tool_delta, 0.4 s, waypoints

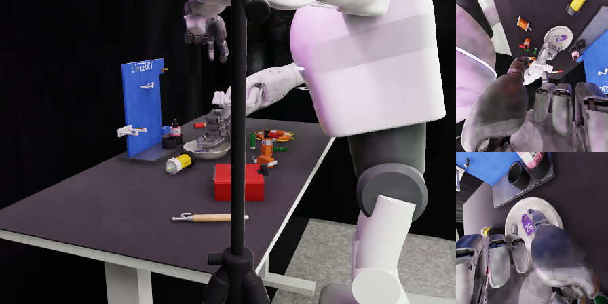R -90 350 1295, -91 42 -6, -6 0 100, 39, tips -54 -71 197, -49 -119 197, -28 -78 95, -8 -81 90, 11 -88 80. L -32 81 1133, 17 97 16, -57 -3 82, 44, tips -52 74 192, -52 129 193, -28 84 91, -7 86 85, 10 93 75. Camera 391, 0 28 96, 100 0 0

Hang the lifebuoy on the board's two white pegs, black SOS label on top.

R501499486500500500503i500501500 L500500500500500500499
